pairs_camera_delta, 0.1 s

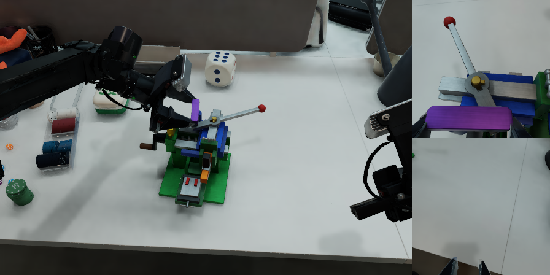R 249 53 426, 4 -5 100, 94 -34 -6, 20. L -31 -55 670, 84 34 42, -3 81 -59, 62. Camera 616, 0 -68 -73

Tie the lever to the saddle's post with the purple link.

R: position x=+0 y=+0 z=+0 rotation rx=-0.1 ry=+0.0 rz=+0.0 grip=-1 | L: position x=+4 y=-3 z=-7 rotation rx=+0.4 ry=+2.2 rz=-0.6 grip=-41
